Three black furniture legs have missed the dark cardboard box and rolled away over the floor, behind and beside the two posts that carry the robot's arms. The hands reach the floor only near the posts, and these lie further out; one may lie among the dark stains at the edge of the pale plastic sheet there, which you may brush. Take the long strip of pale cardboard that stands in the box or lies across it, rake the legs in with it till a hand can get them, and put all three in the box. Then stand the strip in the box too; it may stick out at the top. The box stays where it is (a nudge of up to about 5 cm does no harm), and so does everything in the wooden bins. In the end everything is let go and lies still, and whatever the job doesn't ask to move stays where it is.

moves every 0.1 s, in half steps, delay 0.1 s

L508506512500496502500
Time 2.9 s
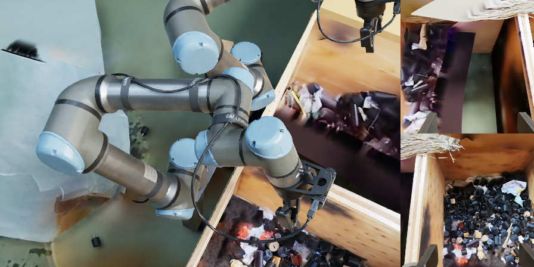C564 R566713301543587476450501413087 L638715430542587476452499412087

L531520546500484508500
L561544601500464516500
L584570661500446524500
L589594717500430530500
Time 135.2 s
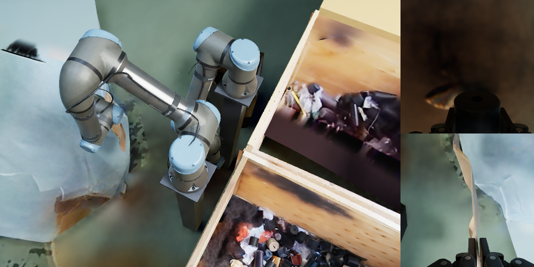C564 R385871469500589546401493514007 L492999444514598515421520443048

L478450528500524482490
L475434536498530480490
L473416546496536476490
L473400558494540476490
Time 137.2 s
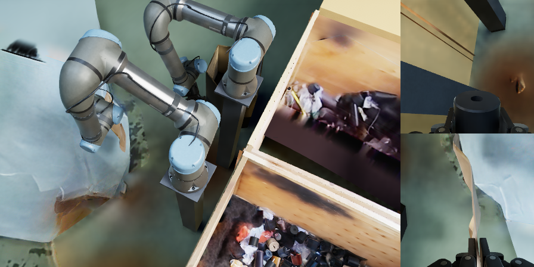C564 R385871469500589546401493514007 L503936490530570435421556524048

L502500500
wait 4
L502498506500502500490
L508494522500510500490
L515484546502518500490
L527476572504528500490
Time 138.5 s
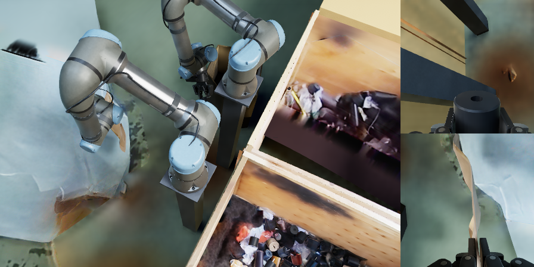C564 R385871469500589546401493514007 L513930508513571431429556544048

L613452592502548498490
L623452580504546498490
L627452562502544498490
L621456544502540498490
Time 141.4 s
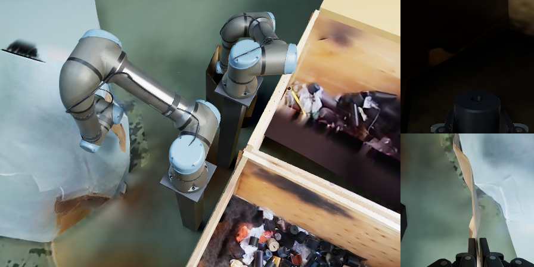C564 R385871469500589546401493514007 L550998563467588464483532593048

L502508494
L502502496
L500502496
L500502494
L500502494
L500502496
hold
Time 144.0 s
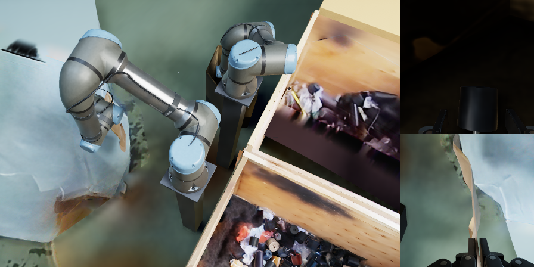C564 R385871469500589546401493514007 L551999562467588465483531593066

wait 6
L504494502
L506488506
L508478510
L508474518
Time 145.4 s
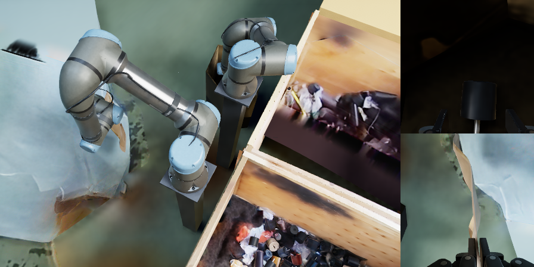C564 R385871469500589546401493514007 L553999563467587464483532593065

L502496508
L500496506
L500496506
L500498506
L500498506
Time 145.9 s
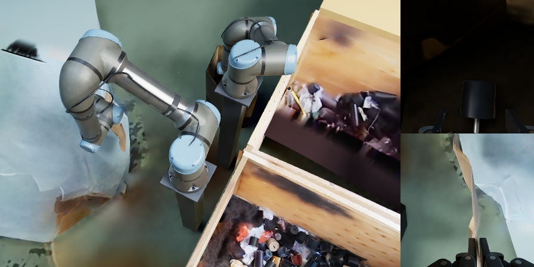C564 R385871469500589546401493514007 L553999564467587464483532593065

L500500504
hold
hold
L500488494496502502500
L496456480488508506500
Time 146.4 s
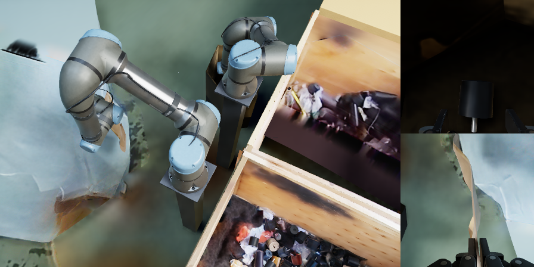C564 R385871469500589546401493514007 L553999564467587465484532593065

L493410460474516510500
L487364442462522511500
L485330428454526513500
L483312420454530513500
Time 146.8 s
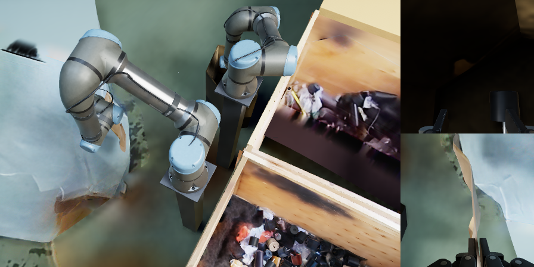C564 R385871469500589546401493514007 L551983556458578454490547588065

L483314420456530511500
L483342432464524509500
L489394456476514506500
L494452480490506504500
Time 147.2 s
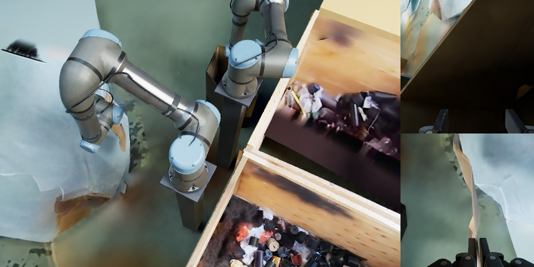C564 R385871469500589546401493514007 L548952543445561444500568574065

L498488494
hold
hold
hold
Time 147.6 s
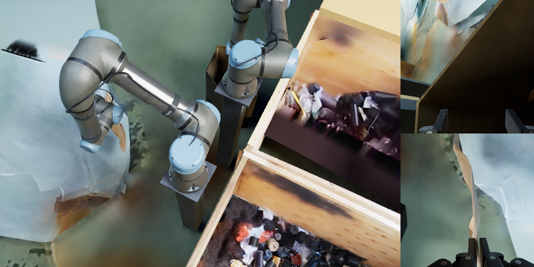C564 R385871469500589546401493514007 L548948542443559443500569572065

L511490536500504496500
L540462633504510484500
L584408753508520470500
L569420705508516476500
L591378729510520472500
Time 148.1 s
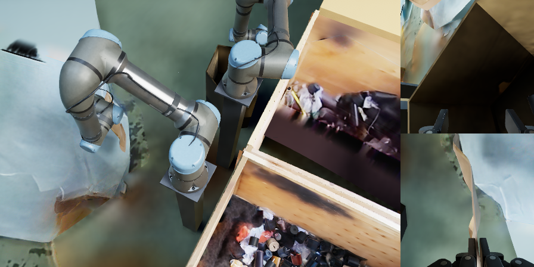C564 R385871469500589546401493514007 L556939568446567449513567573065

L609338740510524468500
L599352713510522472500
L584360659508520478500
L559400597504514486500
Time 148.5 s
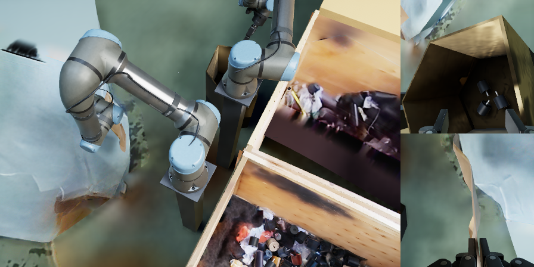C564 R385871469500589546401493514007 L573915605452578460533559574065

L551412587504512488500
L514474520
hold
hold
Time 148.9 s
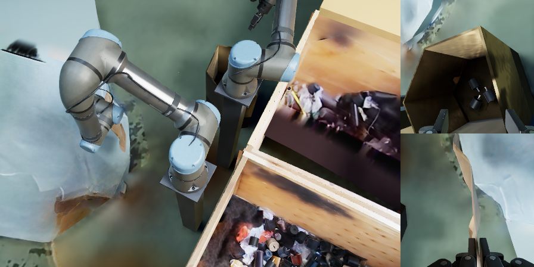C564 R385871469500589546401493514007 L580904616455581464540555573065

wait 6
R514498514502506502493
R557490553510524508493
R623480604520550516493
R698468645532572524493
R762456658542590531493
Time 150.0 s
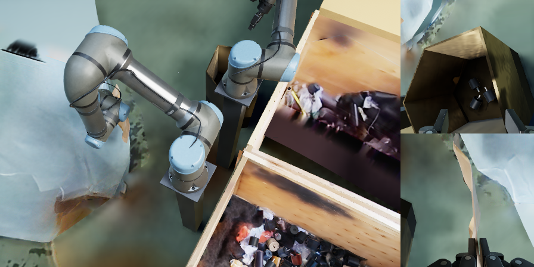C564 R398869481504585553406484532007 L580904617455581464540555573065

R689468601530562522493
R717458585534568524493
R767444574542580527493
R741450562538572523493
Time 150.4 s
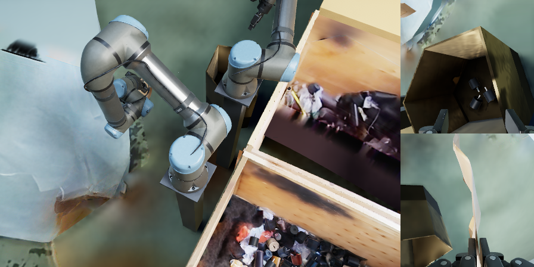C564 R438861502518573566433460563007 L580904617455581464540555573065

R742446530540570521493
R762436502546574523493
R738446499540566519493
R706448475538556515493
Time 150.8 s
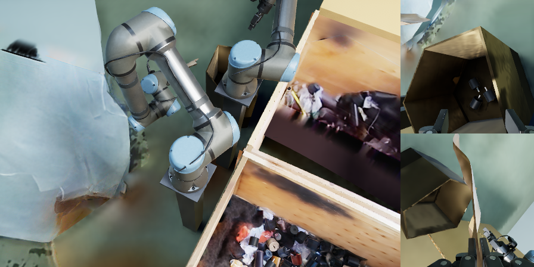C564 R488849508542558570476433570007 L580904617455581464540555573065

R693448459538554513493
R727438439544562515493
R637460454528538508493
R560484477512516502493
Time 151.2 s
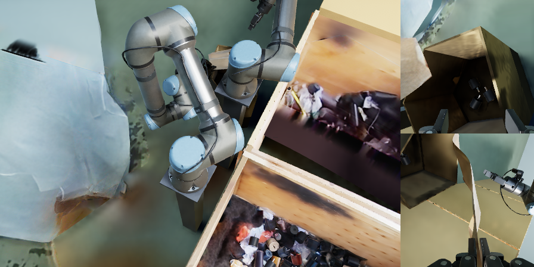C564 R523840501561546565504417556007 L580904617455581464540555573065

R514496494
hold
hold
hold
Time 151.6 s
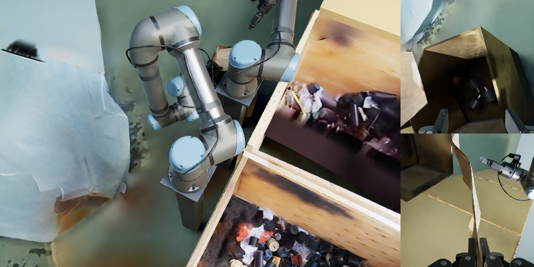C564 R527838499563545563507415553007 L580904617455581464540555573065

R500512504
R500542518498502502493
R499584538498506504493
R501628552496508506493
R507662560494510506493
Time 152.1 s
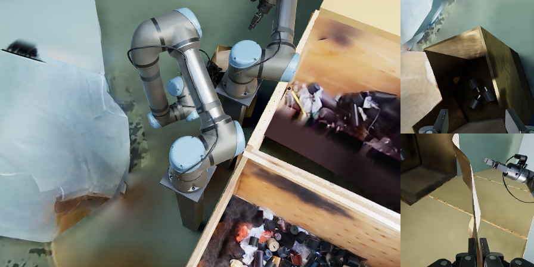C564 R527848503564546562509416553007 L580904617455581464540555573065

R515688560492510506493
R523704554492512508493
R529710542492512508493
R534704530492514508493
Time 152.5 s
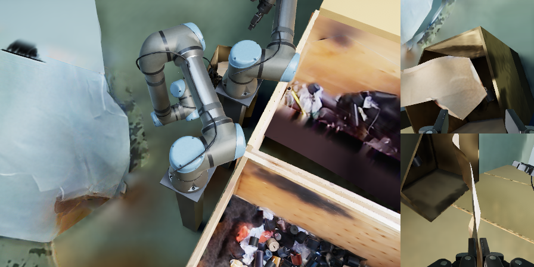C564 R530881514566551555516419556007 L580904617455581464540555573065

R536688517494512508493
R534662506494512508493
R528624498496508506493
R518578498496506504493
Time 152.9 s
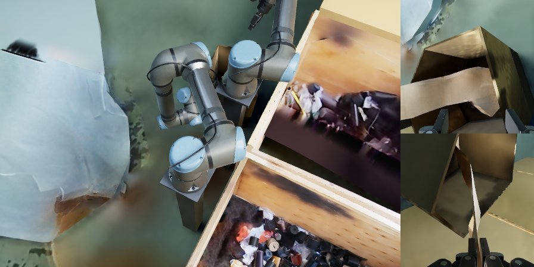C564 R536914517567557548524422558007 L580904617455581464540555573065

R508536496
R504510498
hold
hold
